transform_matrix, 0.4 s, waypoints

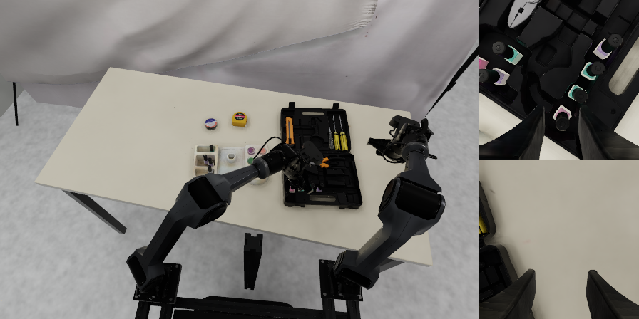R 375 -477 137, 32 -18 -93, -46 -89 2, 40. L 309 -171 103, 19 -32 -93, -87 -49 -1, 25. Camera -132 15 962, 51 1 -86, 0 -100 -2
right matrix: 0.828 -0.462 0.318 0.375 -0.425 -0.887 -0.183 -0.477 0.366 0.016 -0.930 0.137; gripper: 0.040
left matrix: 0.452 -0.872 0.187 0.309 -0.811 -0.489 -0.320 -0.171 0.370 -0.007 -0.929 0.103; gripper: 0.025

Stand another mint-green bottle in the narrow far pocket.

right matrix: 0.824 -0.460 0.331 0.379 -0.424 -0.888 -0.178 -0.477 0.376 0.007 -0.926 0.137
left matrix: 0.430 -0.886 0.174 0.302 -0.823 -0.464 -0.328 -0.185 0.371 -0.002 -0.929 0.090
